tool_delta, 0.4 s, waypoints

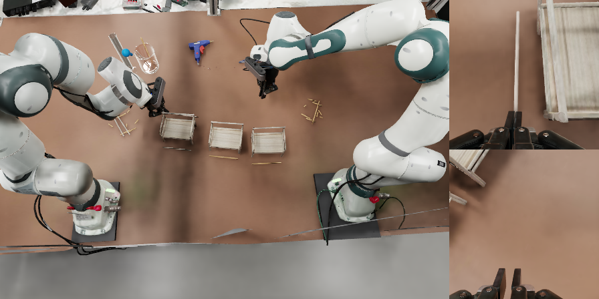R 169 1045 634, -11 94 -32, -48 23 85, 11. L -264 1097 576, 42 91 -6, -14 0 -99, 3. Camera 1145, 0 94 34, 100 0 0

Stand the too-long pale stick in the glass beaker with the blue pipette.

R355442490498504457499 L512488455498494505497
